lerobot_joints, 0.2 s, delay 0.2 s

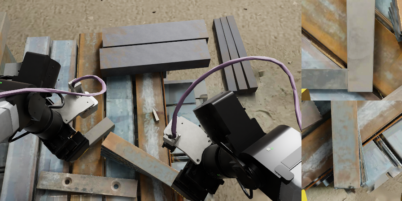R joints 36 82 61 -45 -9 -20, 251 -66 136, 23 37 -90, 85 -53 0, 72. L joints -10 97 67 -49 8 33, 332 196 86, 18 -17 -97, -69 -72 0, 72. Camera 48 9 735, 50 1 -86, 1 -100 0
{"right_j1.pos": 35.6, "right_j2.pos": 81.9, "right_j3.pos": 61.1, "right_j4.pos": -45.2, "right_j5.pos": -9.5, "right_j6.pos": -20.2, "right_grip.pos": 77, "left_j1.pos": -10.4, "left_j2.pos": 96.6, "left_j3.pos": 67.4, "left_j4.pos": -48.8, "left_j5.pos": 8.1, "left_j6.pos": 32.6, "left_grip.pos": 76}

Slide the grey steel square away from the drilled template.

{"right_j1.pos": 36.3, "right_j2.pos": 83.2, "right_j3.pos": 59.9, "right_j4.pos": -44.5, "right_j5.pos": -9.1, "right_j6.pos": -20.8, "right_grip.pos": 77, "left_j1.pos": -10.7, "left_j2.pos": 97.2, "left_j3.pos": 67.6, "left_j4.pos": -49.4, "left_j5.pos": 8.2, "left_j6.pos": 33.2, "left_grip.pos": 77}
